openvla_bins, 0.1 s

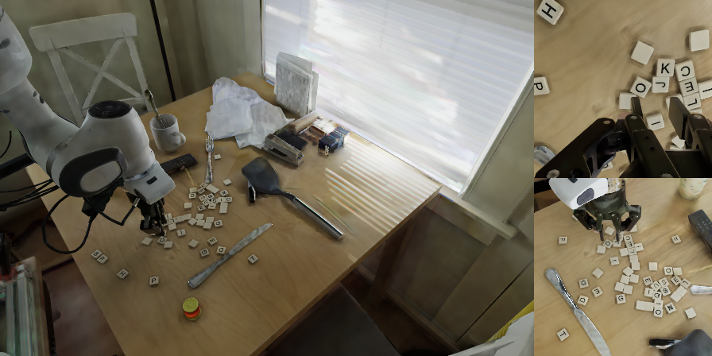R -260 117 856, 3 69 72, -7 -72 70, 32. Camera 732, -1 -71 -70

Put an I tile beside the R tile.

134 127 131 128 121 123 93
